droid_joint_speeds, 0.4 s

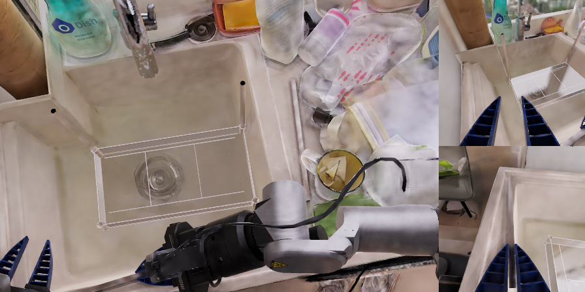R joints -45 -37 65 -111 112 -37 59, 230 145 22, -6 83 -56, 99 10 4, 9. L joints 58 61 16 -143 -154 -5 -113, 295 293 119, 85 -31 -42, -34 -94 1, 31. Camera 188 22 910, 26 -5 -96, -19 -98 0

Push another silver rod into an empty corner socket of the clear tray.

[-0.21, -0.11, -0.08, -0.23, 0.35, -0.09, -0.06, 1.00, 0.00, 0.00, 0.00, 0.00, 0.00, 0.00, 0.00, 0.70]
